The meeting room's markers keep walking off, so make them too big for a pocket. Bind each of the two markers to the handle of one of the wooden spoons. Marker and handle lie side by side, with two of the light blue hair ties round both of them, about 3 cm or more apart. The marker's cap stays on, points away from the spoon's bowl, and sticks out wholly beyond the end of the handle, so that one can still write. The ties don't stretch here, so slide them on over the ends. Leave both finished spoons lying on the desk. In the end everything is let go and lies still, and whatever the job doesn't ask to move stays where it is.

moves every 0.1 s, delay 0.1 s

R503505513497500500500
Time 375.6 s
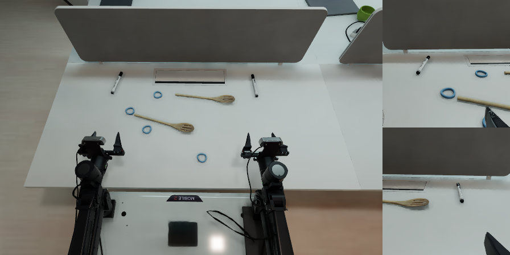C561 R567699351498507600600501502088 L418700353505507600600496496088

R505510526494500500500
R507507533495500500493
R507499535497499499493
R507496536498499499492
R507499536497499499495
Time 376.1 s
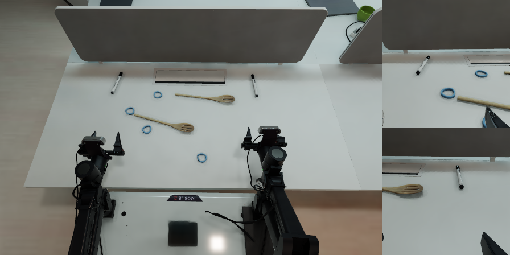C561 R569707363498523597600502502081 L418700353505507600600496496088

R507503536496499499493
R508504536496499499500
R508505535495500499494
R508506535495500499500
R508507535494500499494
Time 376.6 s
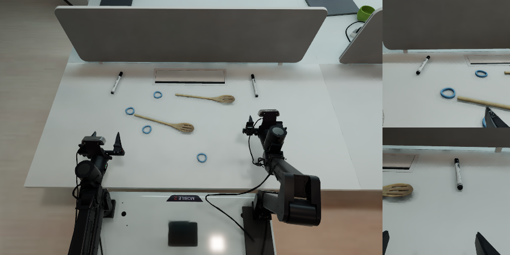C561 R573712380497533594600502503071 L418700353505507600600496496088

R508510534493500499500
R508511534492499499494
R508512533492499499500
R508512533492500499493
R507512532492500500495
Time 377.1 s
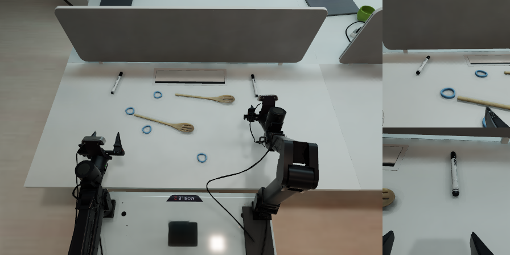C561 R576717396497545589600501503063 L418700353505507600600496496088

R508513532491500500494
R509513532491500499500
R508512530491500499494
R507511526492500499495
R506507517494500499500
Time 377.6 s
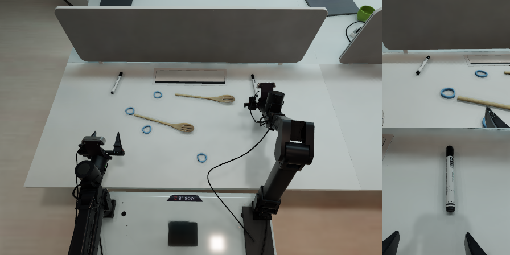C561 R579723412496556583600501504053 L418700353505507600600496496088

R505506513495500499500
R505505513495500500500
R505504512495500500500
R505503509495500499494
R504502508495500499494
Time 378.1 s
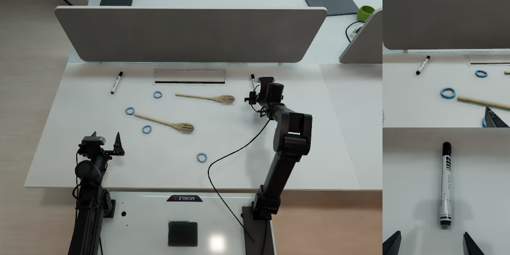C561 R581726419496563578600501504050 L418700353505507600600496496088

R503501505496501499500
R503502504495501500500
R503502505495500499500
R502502506494500499495
R502502505494500499495
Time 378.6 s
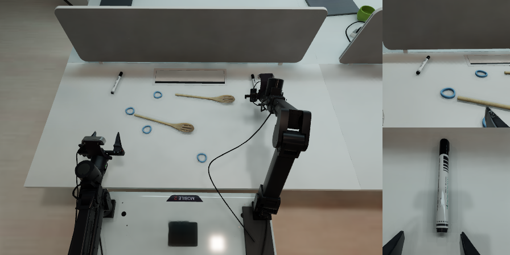C561 R582728422496569573600501504045 L418700353505507600600496496088

R502501502496500500500
hold
hold
R501497501
R501497501
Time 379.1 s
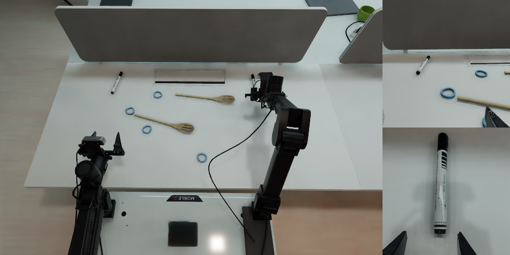C561 R582729423496572569600501504042 L418700353505507600600496496088

R501498501
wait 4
R501510509
R502521518
R502527519500500500495
R501524516500500500495
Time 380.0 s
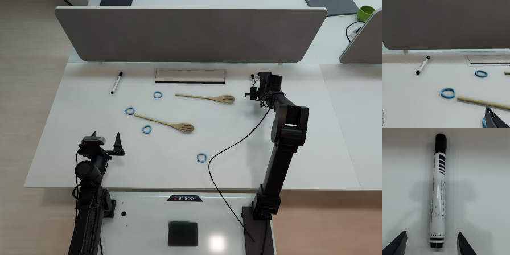C561 R583733427496572569600501504041 L418700353505507600600496496088

R500516511
R499512507
R499507504
R499503502
R498503500500500500484
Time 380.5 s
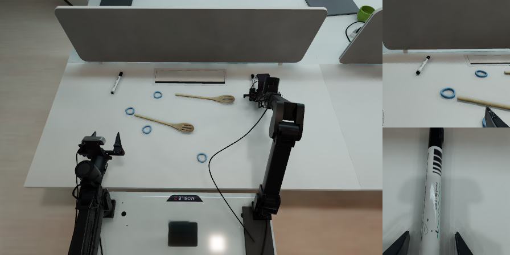C561 R583740430497572569600501504037 L418700353505507600600496496088

R498504500500500500484
R498504499500500500476
R498503499499500500483
R499502498499500500486
R499502498499500500487
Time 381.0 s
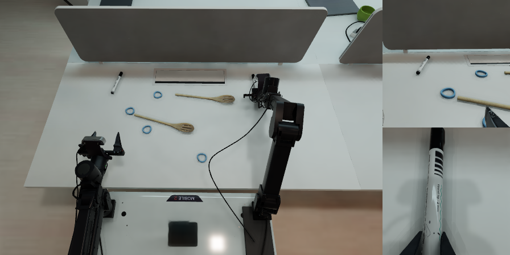C561 R583740431497571570600500504014 L418700353505507600600496496088

R499489496499500500487
R499476494
R482468492499494500490
R466464495501489500490
R456471496502485501490
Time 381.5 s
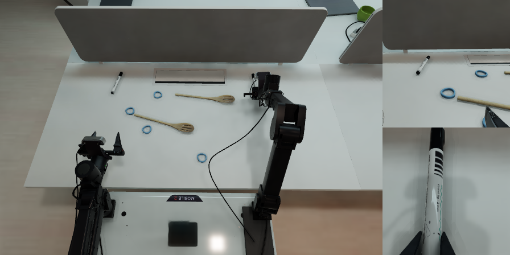C561 R580734428496573568600500507014 L418700353505507600600496496088

R457478495502485501490
R473485497501490500490
R474490496501489500490
R470493496501487500490
R462492496502485501490
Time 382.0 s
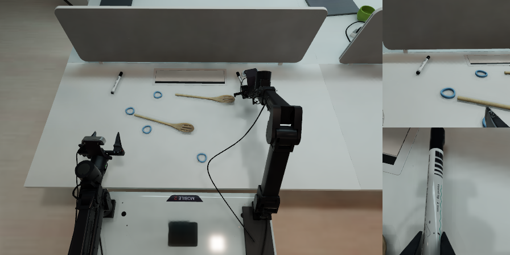C561 R565728426482573565597501526014 L418700353505507600600496496088

R459492495502484501490
R460492494502484501490
R461492494502484500490
R462492495502484500490
R462492496502484501490
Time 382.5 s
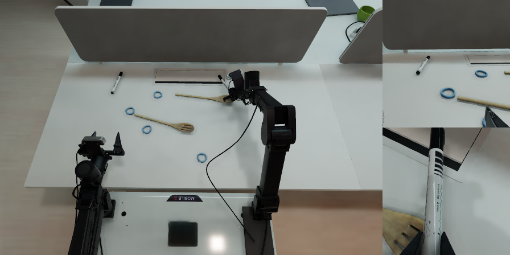C561 R547728423467573559588501548014 L418700353505507600600496496088

R460494495502484501490
R460497494501484501490
R461497494501484501490
R461497494501484501490
R461498493501484501490
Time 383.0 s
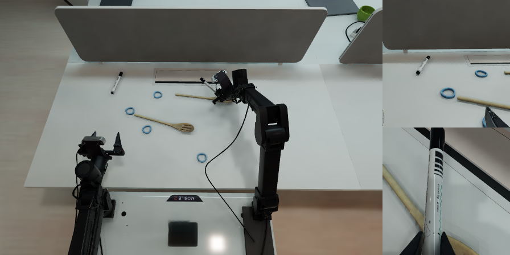C561 R529727421453573551574501567014 L418700353505507600600496496088

R461499493501483501490
R462501493500483501490
R463503493500484501490
R465506492500485501490
R468506493501486501490
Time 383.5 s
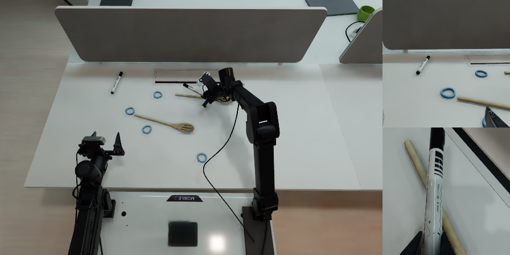C561 R512729418443573538556501583014 L418700353505507600600496496088

R478503495501489501490
R482501497501490502490
R483500497500490502490
R486500497500491502490
R487500495500490501490
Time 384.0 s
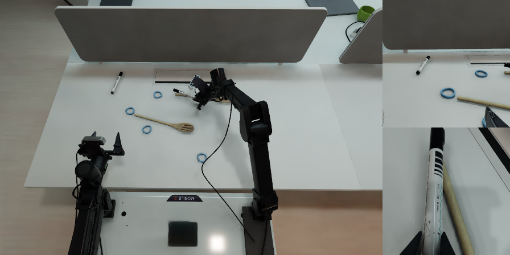C561 R503732417437573529542501591014 L418700353505507600600496496088

R488499496500489502490
R491498496500491502490
R492498496500491502490
R491498497500490501490
R490498496500488502490
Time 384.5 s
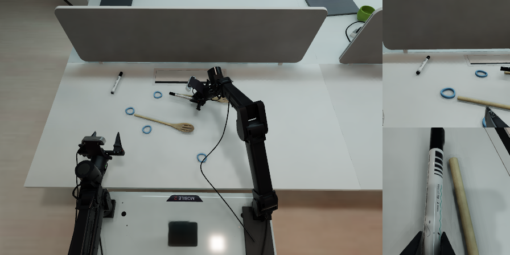C561 R500733416434572520530501595014 L418700353505507600600496496088

R490500494499488502490
R493498495499491502490
R496497496500495501490
R497495497
R497495498
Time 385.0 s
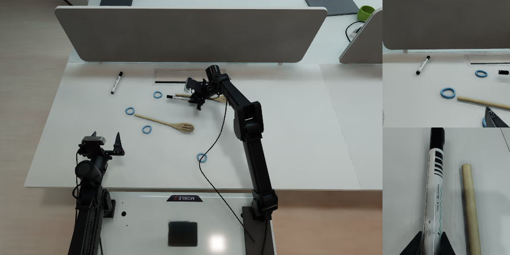C561 R498735415433573512520501598014 L418700353505507600600496496088

R497495498
R497495498
R497495498
R498496499
R499497500
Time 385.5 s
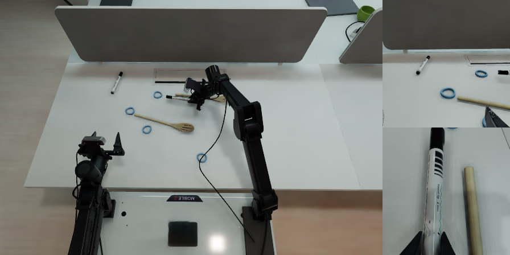C561 R497734415432572512519502598014 L418700353505507600600496496088

R500497500
R500498500
hold
hold
hold
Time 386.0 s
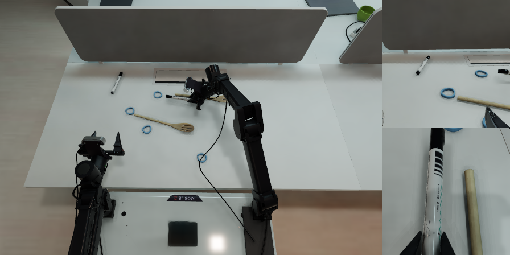C561 R497733415431572512518501598014 L418700353505507600600496496088

R500503506 L506505503498502501500
R499507512500499500490 L511511507496503501500
R499512511 L514512509496504502495
R501518505 L514510509498503502495
R502516503 L514509509498503502494
R500514502 L513509509499503502500
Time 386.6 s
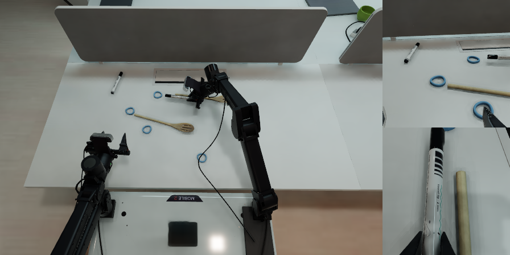C561 R496736418431572511517501599014 L424707356510518598599497490083

R500512501 L513509509499503501495
R500510501 L514509509499504501500
R500508500499499500514 L514509509499504501495
R500506501499499500508 L514508510499504501500
R501504500499500500506 L514508510499503501500
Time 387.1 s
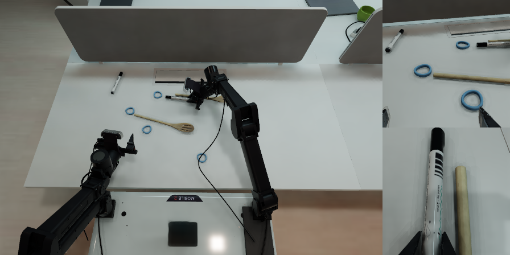C561 R495738418431571511516501599019 L430714360516527595599499484076

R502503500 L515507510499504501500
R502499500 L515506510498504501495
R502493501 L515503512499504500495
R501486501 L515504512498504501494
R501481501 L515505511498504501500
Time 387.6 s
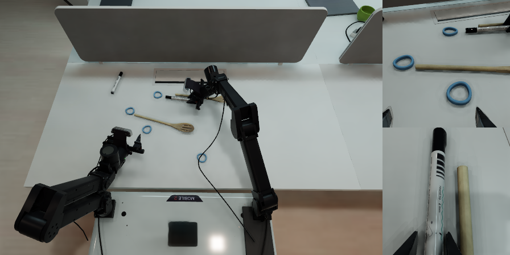C561 R496738418431571510516502599023 L437721363521535591597500478071

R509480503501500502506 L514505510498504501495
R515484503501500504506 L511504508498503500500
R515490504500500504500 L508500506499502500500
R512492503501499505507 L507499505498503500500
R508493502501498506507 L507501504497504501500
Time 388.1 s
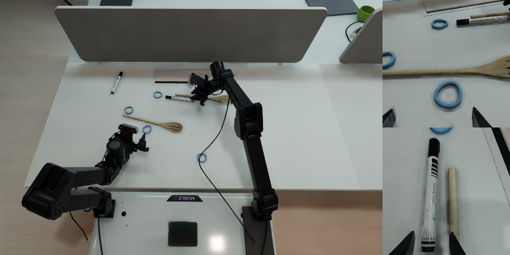C561 R500732420428568511517502599029 L442724366524540588596500473066

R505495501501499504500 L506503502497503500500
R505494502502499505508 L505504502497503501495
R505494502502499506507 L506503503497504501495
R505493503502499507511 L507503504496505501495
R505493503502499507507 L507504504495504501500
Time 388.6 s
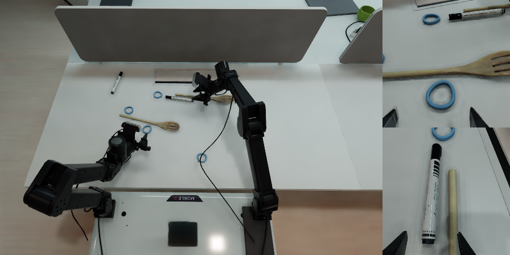C561 R503730420422562510514503599042 L444726368528545585595500469061

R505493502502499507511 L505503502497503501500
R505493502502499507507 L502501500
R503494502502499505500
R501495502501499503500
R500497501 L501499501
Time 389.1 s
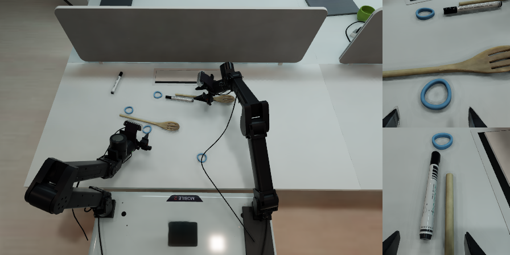C561 R505728420417554510513503599054 L445727368529549582594500466059

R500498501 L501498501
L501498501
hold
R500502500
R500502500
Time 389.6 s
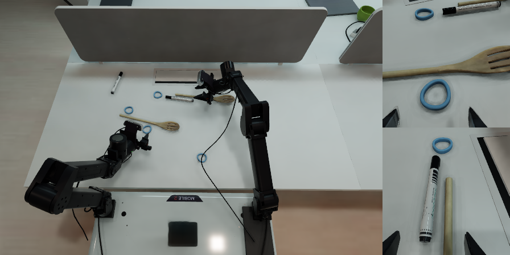C561 R504727421416553510513502599054 L445727368530549582594500466059

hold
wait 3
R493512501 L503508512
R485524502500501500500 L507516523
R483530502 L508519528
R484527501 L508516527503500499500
